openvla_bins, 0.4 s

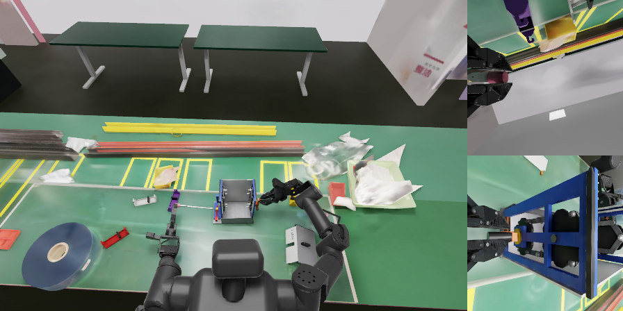R 170 268 1309, -71 46 53, -2 -77 64, 18. L -346 301 1288, 0 -84 55, 29 -52 -80, 22. Camera 1324, 1 -64 -77

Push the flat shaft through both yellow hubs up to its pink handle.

128 128 128 128 128 128 22 131 128 145 117 150 112 20
